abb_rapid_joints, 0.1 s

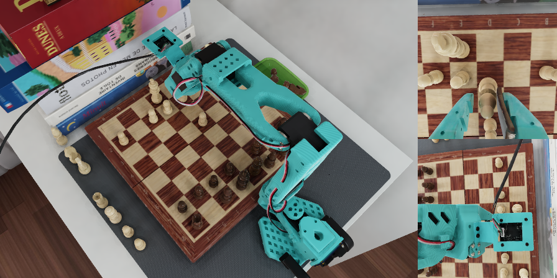R joints 0 -1 11 54 -86, 259 -11 83, 48 0 -88, 3 -100 1, 10. Camera -26 180 559, 34 -29 -89, -64 -77 1
MoveAbsJ [-0.4,-1.4,10.6,53.8,-86.0], vmax, fine, tool0;
g_MoveTo 10.3;

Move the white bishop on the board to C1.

MoveAbsJ [2.3,4.8,4.4,54.9,-87.0], vmax, fine, tool0;
g_MoveTo 0.0;
